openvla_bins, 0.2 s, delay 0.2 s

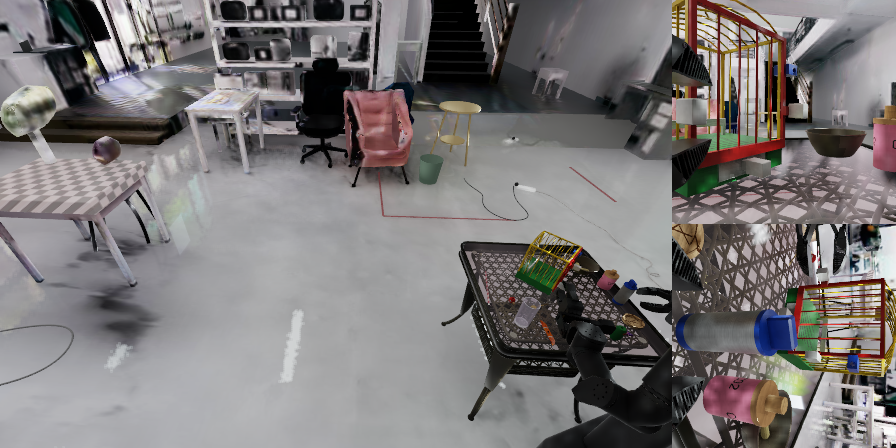R 1255 306 1285, -84 -2 54, 47 -53 71, 69. L 944 264 1285, 35 -55 76, 0 81 58, 45. Camera 1055, 0 -81 -59

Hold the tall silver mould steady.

117 128 135 128 131 129 187 128 128 128 128 128 128 123
